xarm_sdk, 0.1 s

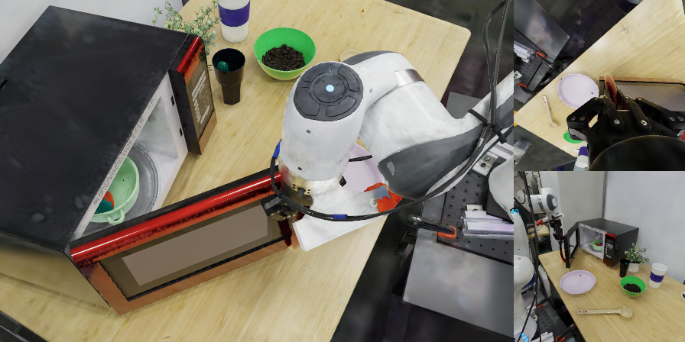R 409 329 241, 5 -10 -99, 71 70 -3, 24. Camera 339 714 972, 19 -50 -84, -94 -35 0
arm.set_servo_cartesian([409.0, 329.2, 240.8, -178.2, 6.2, 134.8])
arm.set_gripper_position(230)

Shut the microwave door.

arm.set_servo_cartesian([436.5, 299.9, 240.8, -179.9, 5.8, 140.9])
arm.set_gripper_position(2)
